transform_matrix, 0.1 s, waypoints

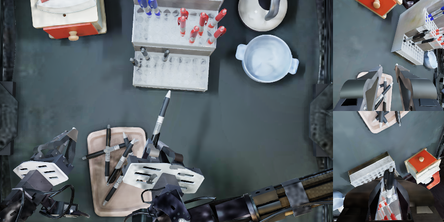R -52 20 192, 53 28 -80, 23 86 45, 13. L -35 198 162, 64 -40 -66, 18 -75 63, 19. Camera 1 1 852, 2 -1 -100, 1 -100 1
right matrix: -0.818 0.229 0.528 -0.052 0.421 0.864 0.277 0.020 -0.393 0.449 -0.803 0.192; gripper: 0.013
left matrix: 0.749 0.184 0.637 -0.035 0.523 -0.754 -0.398 0.198 0.407 0.631 -0.661 0.162; gripper: 0.019

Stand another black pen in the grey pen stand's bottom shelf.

right matrix: -0.738 0.342 0.582 -0.041 0.583 0.758 0.292 0.013 -0.341 0.555 -0.759 0.202; gripper: 0.000
left matrix: 0.809 0.096 0.580 -0.059 0.368 -0.852 -0.373 0.198 0.458 0.515 -0.725 0.156; gripper: 0.018
